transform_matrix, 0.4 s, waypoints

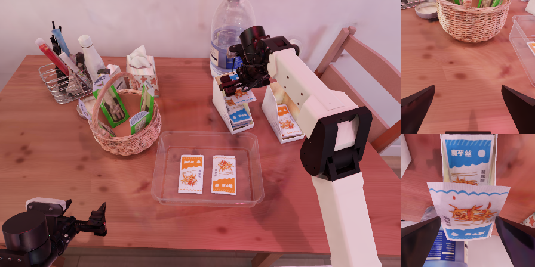R 562 -135 137, 45 16 -88, -34 94 0, 69. L 216 271 91, 81 -14 -57, -13 -99 6, 88. Camera -20 0 696, 59 -2 -80, -3 -100 0
right matrix: -0.826 -0.338 0.452 0.562 -0.298 0.941 0.160 -0.135 -0.479 -0.003 -0.878 0.137; gripper: 0.069
left matrix: 0.568 -0.133 0.812 0.216 -0.027 -0.989 -0.143 0.271 0.823 0.059 -0.566 0.091; gripper: 0.088

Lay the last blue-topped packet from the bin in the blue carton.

right matrix: -0.824 -0.349 0.446 0.563 -0.303 0.937 0.173 -0.132 -0.479 0.007 -0.878 0.110; gripper: 0.049
